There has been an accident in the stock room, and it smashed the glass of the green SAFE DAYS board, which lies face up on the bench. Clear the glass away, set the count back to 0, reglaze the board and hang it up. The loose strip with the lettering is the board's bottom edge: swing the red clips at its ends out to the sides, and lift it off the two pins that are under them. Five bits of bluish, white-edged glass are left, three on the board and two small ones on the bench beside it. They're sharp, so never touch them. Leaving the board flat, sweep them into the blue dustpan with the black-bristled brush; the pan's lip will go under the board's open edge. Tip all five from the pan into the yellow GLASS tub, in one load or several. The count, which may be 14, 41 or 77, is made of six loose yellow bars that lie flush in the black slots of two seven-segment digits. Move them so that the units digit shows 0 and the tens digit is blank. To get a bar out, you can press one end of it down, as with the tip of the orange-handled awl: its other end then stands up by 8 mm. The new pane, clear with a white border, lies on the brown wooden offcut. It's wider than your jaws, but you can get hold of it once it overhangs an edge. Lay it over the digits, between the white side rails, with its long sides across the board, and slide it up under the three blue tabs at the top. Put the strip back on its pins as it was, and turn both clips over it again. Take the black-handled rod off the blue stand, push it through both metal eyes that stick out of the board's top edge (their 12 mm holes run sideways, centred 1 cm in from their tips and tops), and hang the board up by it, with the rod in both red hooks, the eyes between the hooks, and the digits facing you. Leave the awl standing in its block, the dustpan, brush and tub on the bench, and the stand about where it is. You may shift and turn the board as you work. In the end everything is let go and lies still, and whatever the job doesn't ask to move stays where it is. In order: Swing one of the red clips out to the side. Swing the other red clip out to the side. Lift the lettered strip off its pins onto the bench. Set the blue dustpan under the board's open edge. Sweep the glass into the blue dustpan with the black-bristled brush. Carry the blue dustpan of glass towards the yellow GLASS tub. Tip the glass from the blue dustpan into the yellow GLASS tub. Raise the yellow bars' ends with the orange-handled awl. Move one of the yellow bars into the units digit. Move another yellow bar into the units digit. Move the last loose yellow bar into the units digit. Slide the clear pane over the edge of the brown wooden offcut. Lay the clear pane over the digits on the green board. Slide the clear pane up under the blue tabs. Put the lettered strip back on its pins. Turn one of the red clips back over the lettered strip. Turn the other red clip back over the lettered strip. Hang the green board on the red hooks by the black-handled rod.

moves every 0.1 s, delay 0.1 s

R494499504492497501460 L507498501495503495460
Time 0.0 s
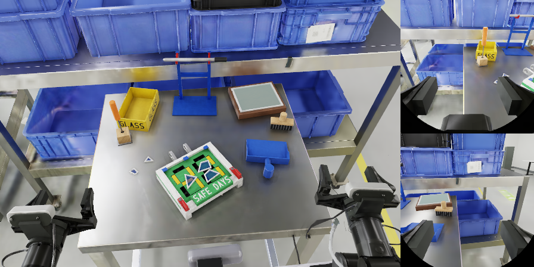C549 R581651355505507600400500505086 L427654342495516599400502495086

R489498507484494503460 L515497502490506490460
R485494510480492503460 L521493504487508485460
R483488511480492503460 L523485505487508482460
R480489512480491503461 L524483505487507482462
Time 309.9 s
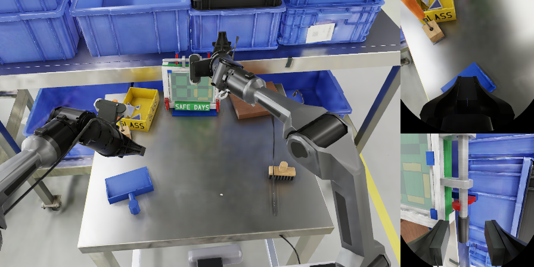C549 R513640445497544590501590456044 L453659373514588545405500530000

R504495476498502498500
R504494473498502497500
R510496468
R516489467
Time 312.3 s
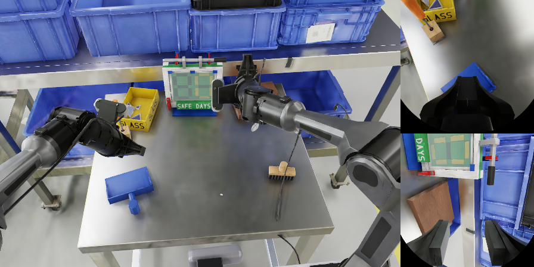C549 R527640419498547588501588453045 L453659373514588545405500530000

R500495502
R500497501
hold
hold
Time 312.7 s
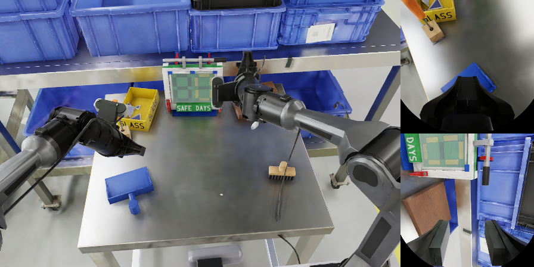C549 R527638419498545589501589455045 L453659373514588545405500530000

hold
hold
hold
hold
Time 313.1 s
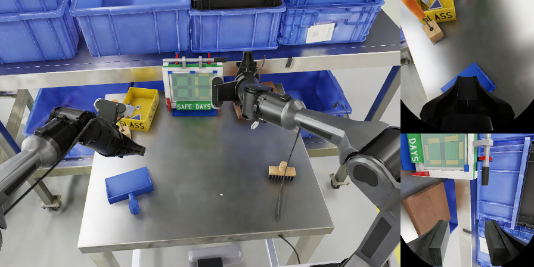C549 R527638419498545589500589455045 L453659373514588545405500530000

hold
hold
hold
hold
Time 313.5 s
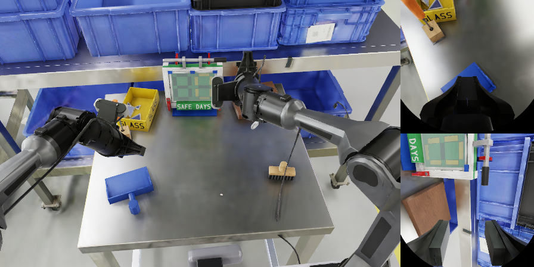C549 R527638419498545589500589455045 L453659373514588545405500530000

hold
hold
hold
hold
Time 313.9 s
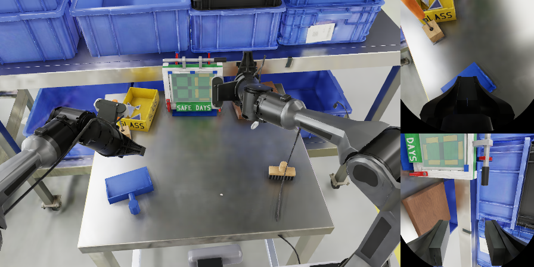C549 R527638419498545589501589455045 L453659373514588545405500530000

hold
hold
hold
hold
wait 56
done
